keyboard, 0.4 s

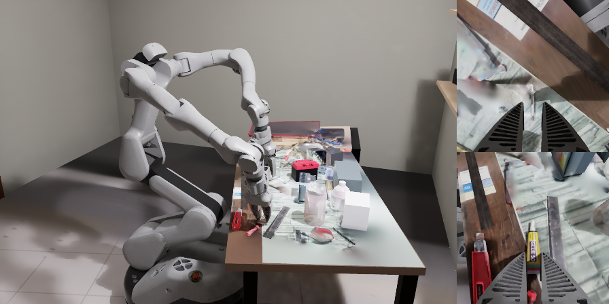R 135 793 1424, 17 91 39, 91 0 -41, 26. L 201 775 1831, 21 97 15, -57 0 82, 36. Camera 815, 0 34 94, 100 0 0

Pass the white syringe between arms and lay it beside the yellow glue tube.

R> z15 L> a1 f11 s1 x1
